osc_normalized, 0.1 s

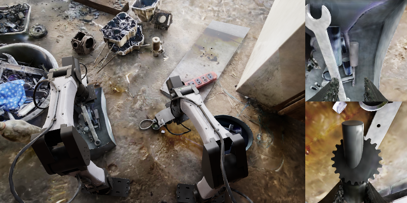R 312 -75 81, 1 0 -100, 83 56 1, 21. L 330 314 132, 6 3 -100, 39 -92 0, 28. Camera 48 15 865, 39 2 -92, 8 -100 1

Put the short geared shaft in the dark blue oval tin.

[-0.031, -0.091, 0.036, -0.005, 0.007, -0.065, 1.00, 0.003, 0.000, 0.044, 0.003, -0.004, 0.001, 0.42]
